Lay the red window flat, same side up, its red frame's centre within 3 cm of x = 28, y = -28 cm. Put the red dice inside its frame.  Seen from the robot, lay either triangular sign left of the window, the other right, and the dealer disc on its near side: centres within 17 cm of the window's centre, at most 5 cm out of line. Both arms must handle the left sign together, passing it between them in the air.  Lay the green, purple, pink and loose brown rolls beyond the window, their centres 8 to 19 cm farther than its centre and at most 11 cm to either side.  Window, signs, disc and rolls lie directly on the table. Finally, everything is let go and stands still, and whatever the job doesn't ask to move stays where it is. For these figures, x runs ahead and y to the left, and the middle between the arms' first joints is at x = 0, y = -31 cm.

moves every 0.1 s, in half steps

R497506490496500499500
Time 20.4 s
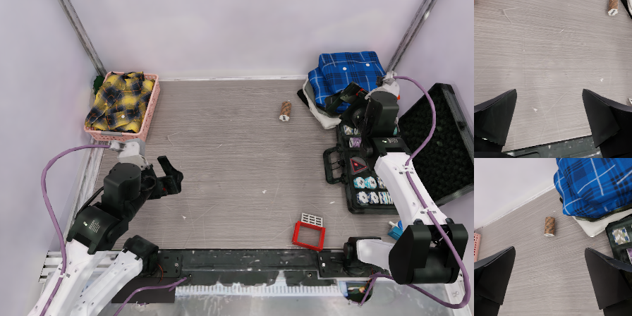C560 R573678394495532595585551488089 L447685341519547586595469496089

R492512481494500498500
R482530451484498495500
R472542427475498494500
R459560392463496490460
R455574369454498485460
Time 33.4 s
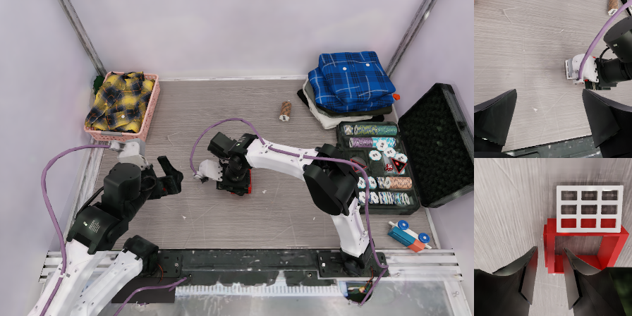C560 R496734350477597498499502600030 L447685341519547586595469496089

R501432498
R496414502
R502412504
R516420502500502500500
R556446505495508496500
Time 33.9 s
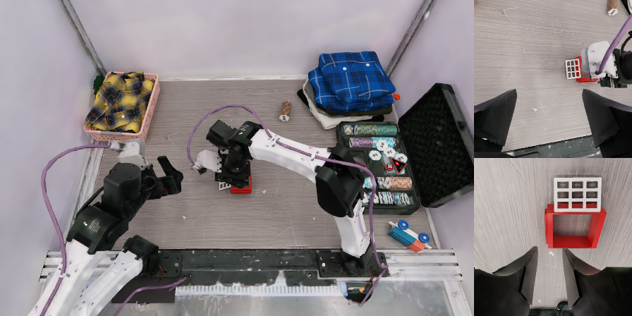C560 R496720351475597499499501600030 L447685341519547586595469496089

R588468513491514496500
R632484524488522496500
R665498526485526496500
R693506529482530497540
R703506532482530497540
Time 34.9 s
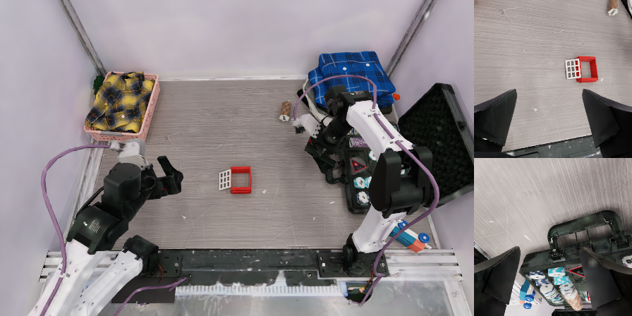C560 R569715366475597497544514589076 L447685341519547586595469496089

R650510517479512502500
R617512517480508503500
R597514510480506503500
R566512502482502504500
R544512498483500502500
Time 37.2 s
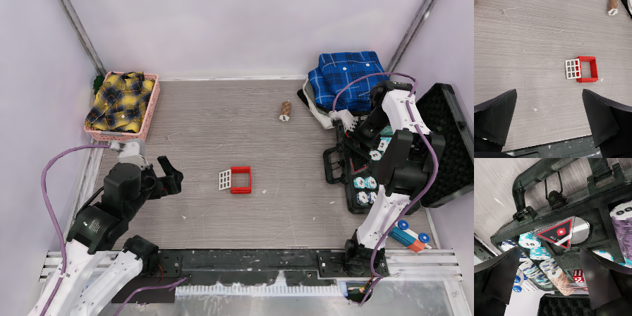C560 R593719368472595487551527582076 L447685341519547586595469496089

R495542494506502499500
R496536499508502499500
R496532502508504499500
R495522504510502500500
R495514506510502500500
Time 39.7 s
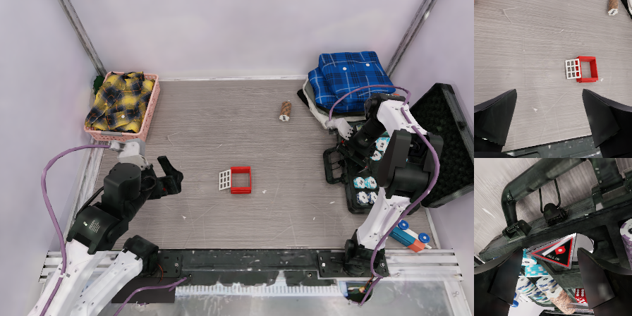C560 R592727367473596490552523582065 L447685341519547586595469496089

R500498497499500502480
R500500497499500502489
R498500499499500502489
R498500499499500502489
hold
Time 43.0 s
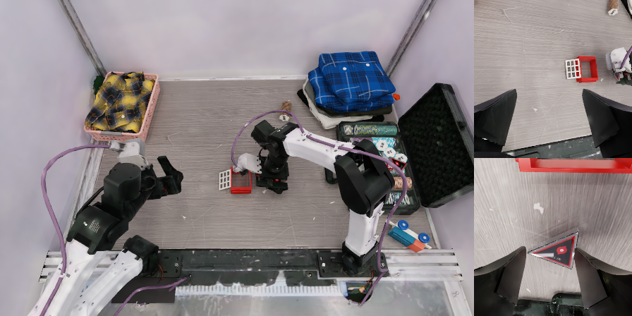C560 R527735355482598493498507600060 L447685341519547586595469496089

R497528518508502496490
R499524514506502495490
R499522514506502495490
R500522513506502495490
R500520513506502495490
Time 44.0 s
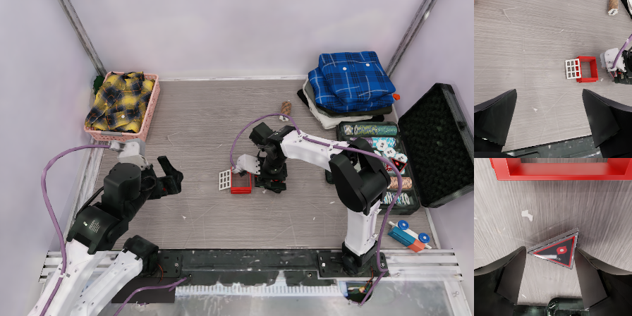C560 R527738358485599497499503600060 L447685341519547586595469496089

hold
hold
R498498499499500502514
R498498499499500502513
R498498499500500500511
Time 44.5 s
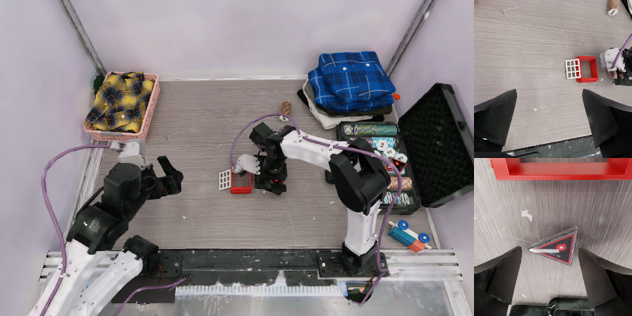C560 R527738358485599497500503600072 L447685341519547586595469496089

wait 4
R500498500
R499478502
R499458502
R499426502
R496396505
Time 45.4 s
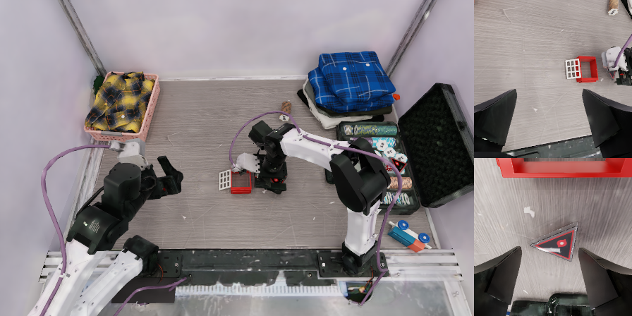C560 R527735358486599496500504600072 L447685341519547586595469496089

R502380501503502502500
R510376497503504502500
R539398494506522505500
R566420495511538506500
R608446503517566510500
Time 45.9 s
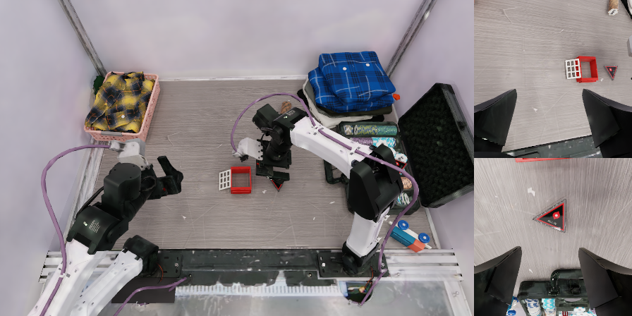C560 R529717358482598502509500600072 L447685341519547586595469496089

R639466511525588514500
R666480522534610518500
R672482537544624521500
R682480547552638524500
R689480554556646525500
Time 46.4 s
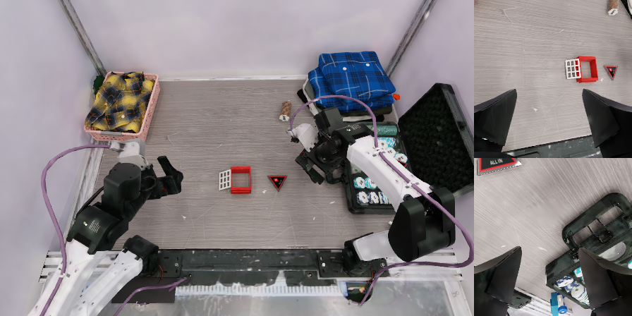C560 R564715358485594532572488568072 L447685341519547586595469496089

R695480556559648524500
R698480556560646523500
R691478555559638522500
R685476553556632519500
R666474552554620515500
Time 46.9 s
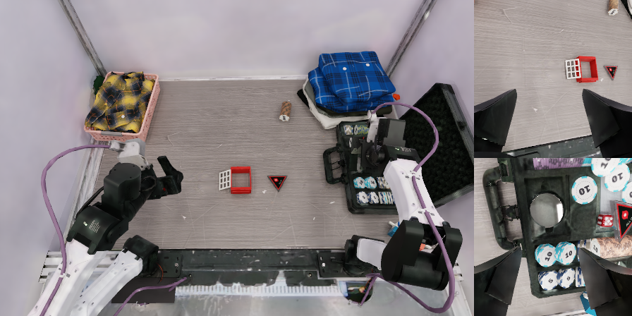C560 R600714363517581556598492482072 L447685341519547586595469496089

R654474548550610513500
R630482540543592510500
R613484532537578508500
R591482525529560504500
R573478522524548501500
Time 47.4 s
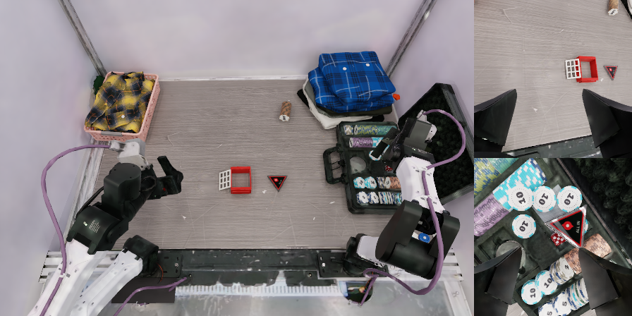C560 R620715366540574554577505436072 L447685341519547586595469496089

R552474521520532497500
R542470521518522493500
R534466521516514492500
R533466520514510491500
R531468518513508490500
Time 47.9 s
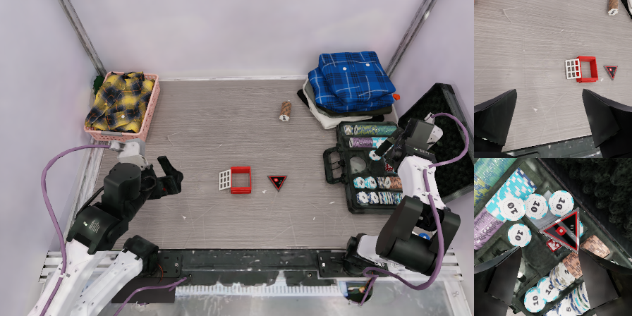C560 R622715366543574552570509430072 L447685341519547586595469496089

R528468519513508490500
R525472516510506490500
R516480512508504493500
R509492504
hold
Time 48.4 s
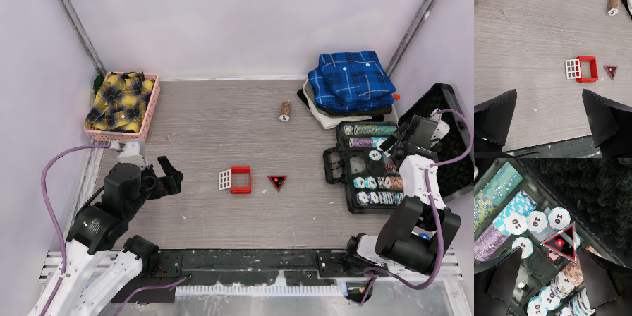C560 R626711369548568555569510428072 L447685341519547586595469496089

R500504497
R497504498
R497506498
R497506498
R497504498
R497504498
R497504498
R497504498
R497504498
R504506501
R512506501501496498500
R519510504
R524510508504492495500
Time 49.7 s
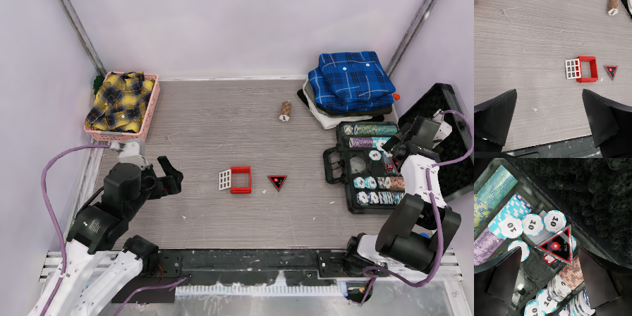C560 R628712369549568554568509427072 L447685341519547586595469496089

R514520511505492496500
R503530510504490498500
R492540507503490500500
R491542506503492500500
R491540506503494500500
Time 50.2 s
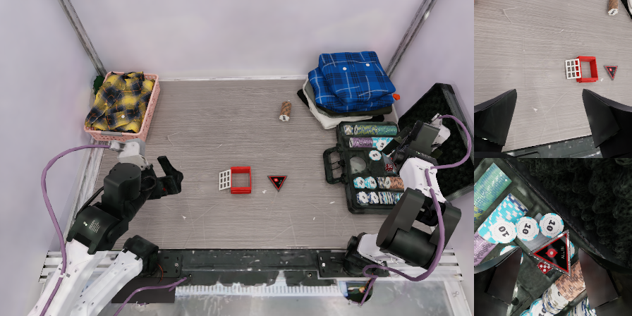C560 R629717369549567555569509428072 L447685341519547586595469496089

R490538507503494500500
R492528507503494500500
R492524507503494500500
R491516506503494500500
R491512506
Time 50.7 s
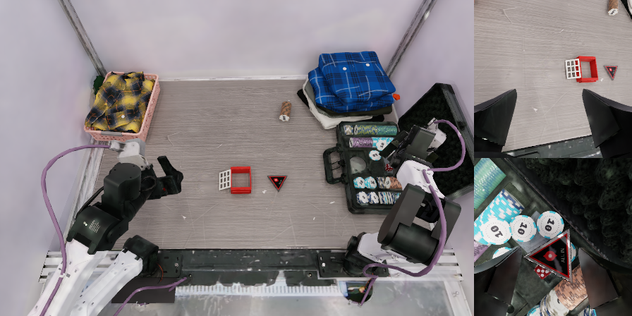C560 R629721369549567556569509428072 L447685341519547586595469496089

R490510503
R490508503
R489510502
R489510502
R489508502
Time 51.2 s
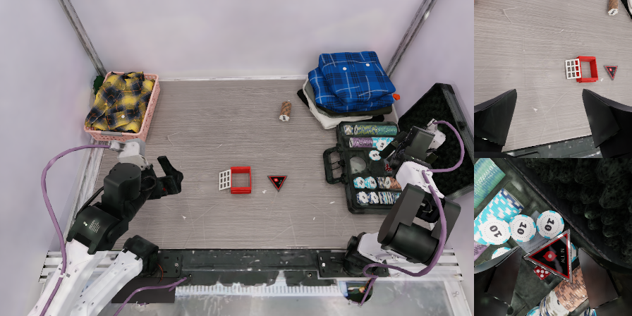C560 R629722369549567556569509428072 L447685341519547586595469496089

R492504504
R495500504
hold
hold
hold
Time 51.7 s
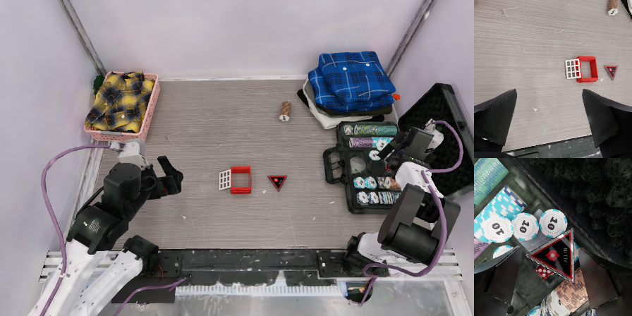C560 R628722369548567557570509430072 L447685341519547586595469496089

hold
R500500500500502500476
R500500500500502500476
R500500500500502500483
R501500498500502500489
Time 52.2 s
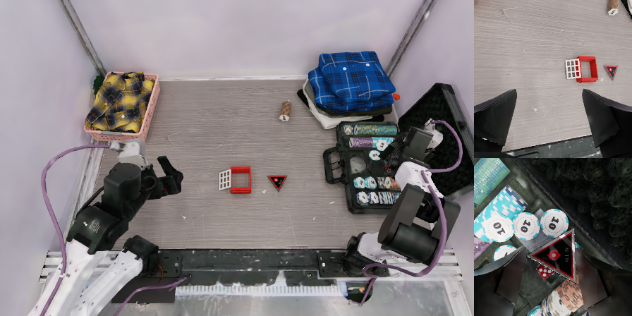C560 R628722370548567557571509430061 L447685341519547586595469496089

R501500498500502500489
R501500498500502500489
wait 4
R498490499
R497480498
R491456498 L503500502498502499500
R488436499 L505502504498502496500
R483418500503498500490 L513506510492508491500
R480410503507496498490 L519508514488510486500
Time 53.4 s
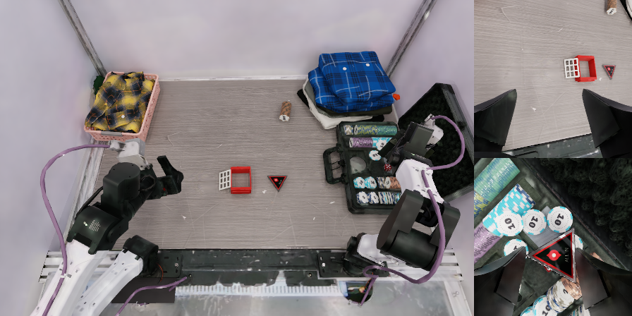C560 R626717370547567558572509431061 L447686341520549585594467497089

R452428497508480499490 L532512524481518478460
R428448493510464500490 L547512528480526473460
R388464493517436500490 L559508532478532466461
R354480491520414500490 L568504533477538460488
R316490489526390499490 L575500536476542455492
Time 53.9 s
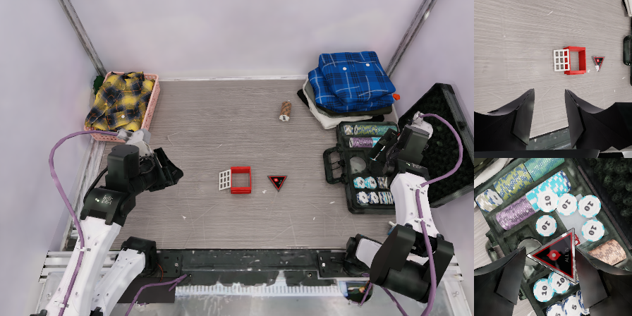C560 R609709368529561573587514453061 L453693346535560572588452497041

R290482498531374498490 L577496537476542452500
R268476499540360497490 L580486540478544449500
R254470498544352498490 L579478541481542446500
R248470494548346499490 L576474542482540444500
R244466488550344500490 L574474541480538443500
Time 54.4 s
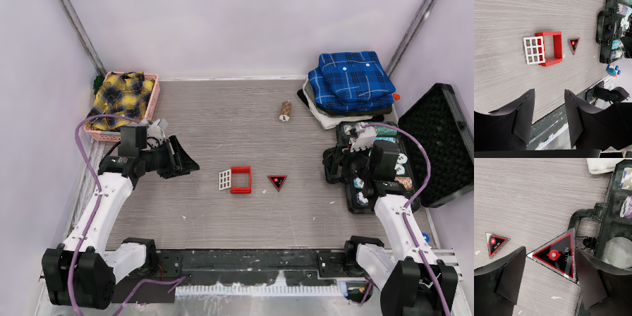C560 R566710366460547579592518535061 L464699354564562546571430496040

R252462484553346502490 L570474537479536444500
R260460480554350505490 L565468536481534446500
R279450482555360506490 L559466534483530450500
R294434488559368512490 L554468531483528452500
R319430492556382515490 L548470523484526455500
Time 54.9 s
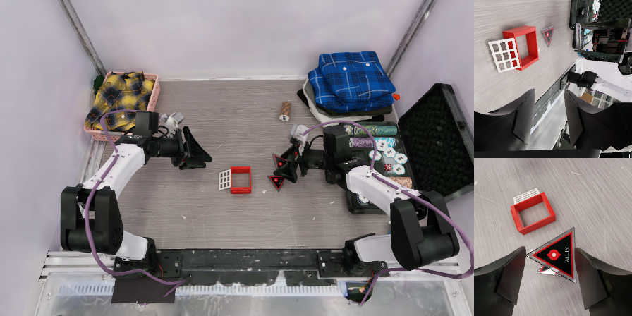C560 R523710363410535527531507595061 L474702361583549525551414501040

R339442485551392516490 L544470521486524459500
R373456480539408514490 L536468515486522465500
R395468474529420512490 L534468511490520470500
R427476471518438509490 L529466504492518474500
R447480470512450507490 L524470501495514476500
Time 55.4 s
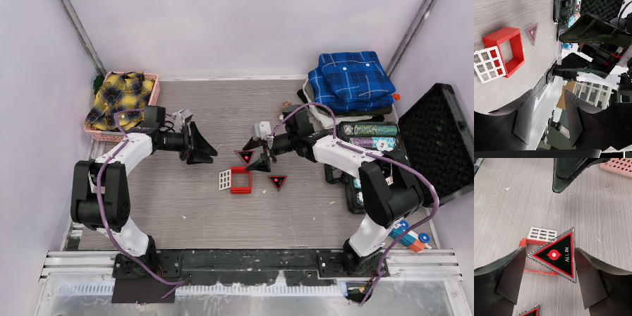C560 R499706363405530489484486598061 L479703366591539515539408505040

R470484470505464506490 L520470497496512482500
R484484475501474506490 L515472496498510483500
R494486478498482506490 L512472494498508486500
R496482482497486508490 L511474496498508489500
R495480484497488508490 L509476494498508489500
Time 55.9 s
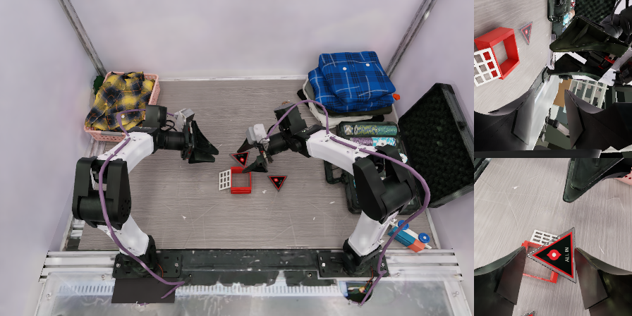C560 R497707362407532481475483595061 L480702366593535513535406505040

R495480486496488509490 L509478494497508490500
R495480486494488508490 L508480493499506492500
R495482486495490506490 L505488494496504495500
R497486490496492505490 L502494494
R500494493 L501498496
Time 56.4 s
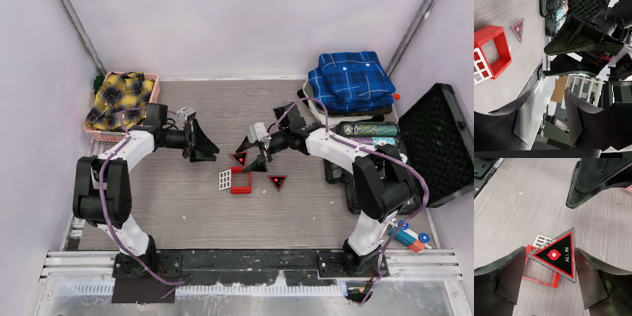C560 R496704360407528476471484594061 L481699365594531510531405504040

R501496496
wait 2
R500502503
R499502504
R499502504
R500502503
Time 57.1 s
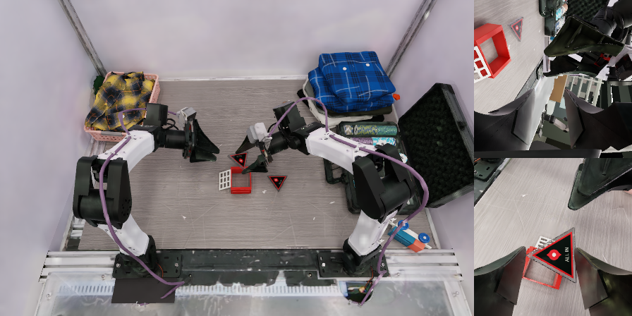C560 R496704359407528475470485594061 L481699365594531510531405505040

hold
R500498503
hold
L503504502
L508508503
L519514504
L527520508
L536528509
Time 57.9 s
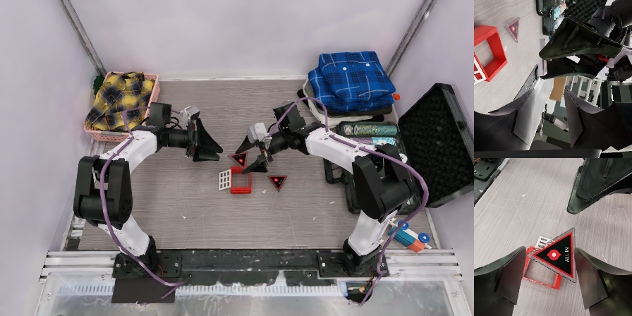C560 R496704360407528475470484594061 L484698365595531508530405504040

L538536509499494502500
L537540510498494503500
L533536512498492503500
L525528514500492503500
L516526512500492503500
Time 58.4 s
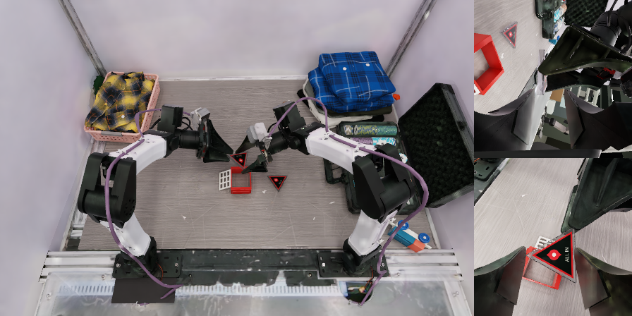C560 R496704360407527475470484594061 L491701366595530508530405504040

L508526509500494503500
L504526508499494504500
L499526504499496504500
L498524503498496503500
L498524503
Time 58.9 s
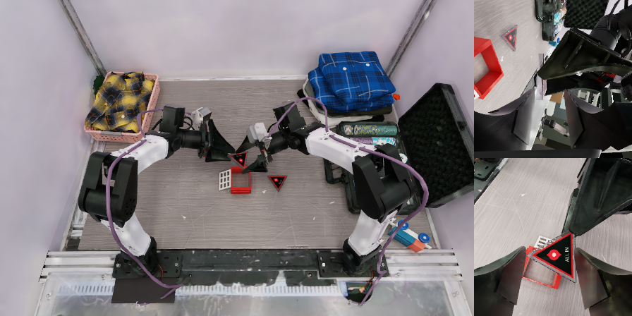C560 R496704360407528475470484594061 L492701367595530509530405504040

L498522503
L497520500
L497514500
L497506500
hold
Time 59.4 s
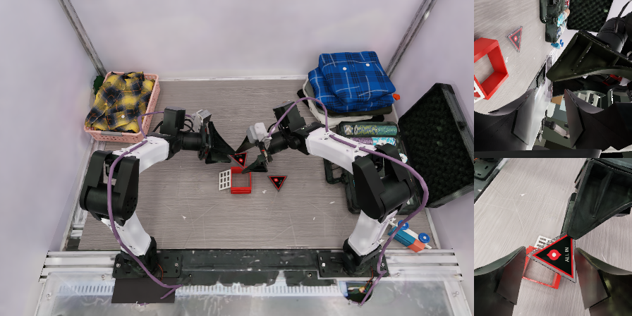C560 R496704360407528475470484594061 L492704367594532510531405505040

hold
hold
hold
L500500500500500500460
L500500500500500500460
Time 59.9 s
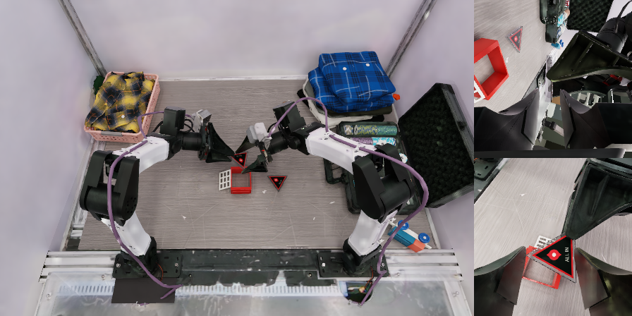C560 R496704360407528476470484594061 L492704367594532510531405505018

L500500500500500500472
L500498500500500500493
L500498500500500500493
L501498498500500500493
L500498500
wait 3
R500500500500500500521
R500500500500500500521
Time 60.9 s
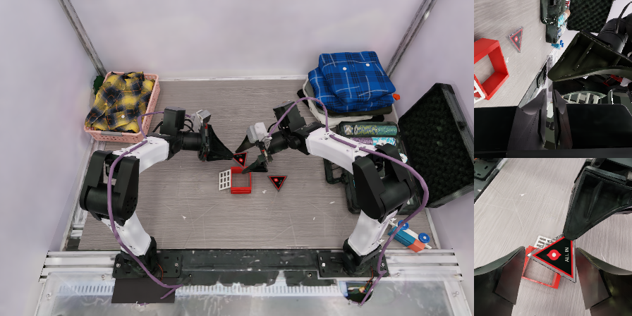C560 R496704360407528476470484594071 L492704367594532511532405506008

R500500500500500500518
hold
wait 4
R502500501
R516490505
R532480507
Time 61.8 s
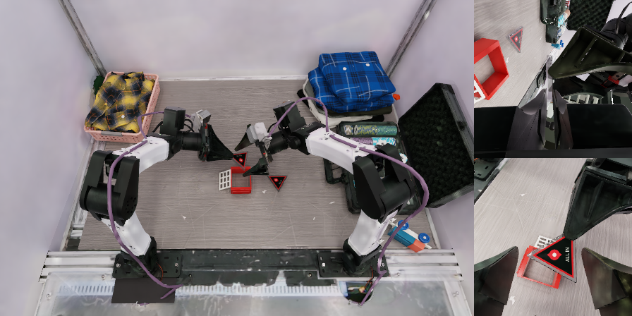C560 R496704360407528476470485594081 L492704367594532511532405506008

R552468511
R564454515
R574460508500498500500
R579470494496496495500
R600494483493500482500 L485508496502494501492
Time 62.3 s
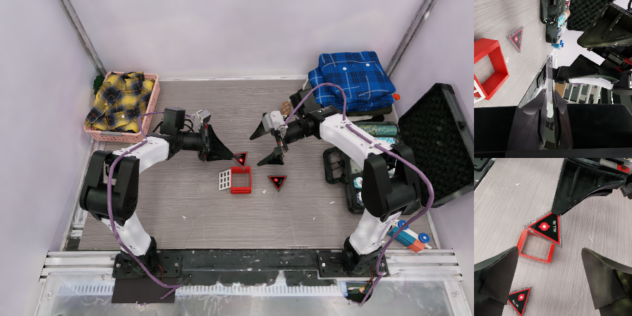C560 R509697366407532481474482595081 L492704367594532511532405506008

R618508479492504471500 L472514494502488504492
R653528479490512457500 L438534486504472511492
R680542480489516444500 L408542489508460516492
R708546478489520432500 L383550493514448521492
R724548478489520424500 L375556497518444523492
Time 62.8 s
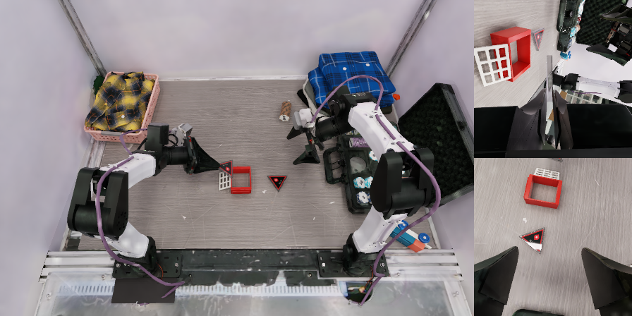C560 R539701368417555493485491598081 L478712361588539528537408515008

R734550475487520420460 L384564498519448524492
R739552474487520418460 L394566498518454523492
R734552475485518419471 L421562506516466519492
R728548476484518421500 L440556507515476516492
R708542478484514428500 L466548512516486512492
